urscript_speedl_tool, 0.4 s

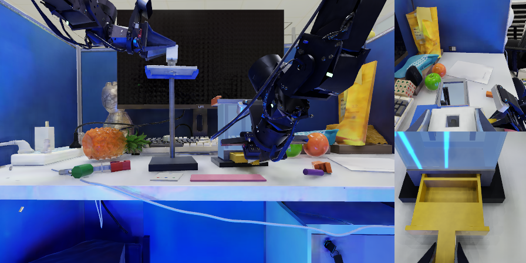R 122 71 495, -10 57 81, 99 -1 13, 14. L -64 -200 569, 98 12 13, 13 1 -99, 38. Camera 99, 0 2 100, 100 1 0

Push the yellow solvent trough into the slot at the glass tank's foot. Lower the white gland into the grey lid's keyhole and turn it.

speedl(in_tool([0.010, 0.003, 0.013, 0.00, 0.00, 0.00]), a=5) # right
rq_move(255) # right
speedl(in_tool([0.000, 0.000, 0.000, 0.00, 0.00, 0.00]), a=5) # left
rq_move(176) # left
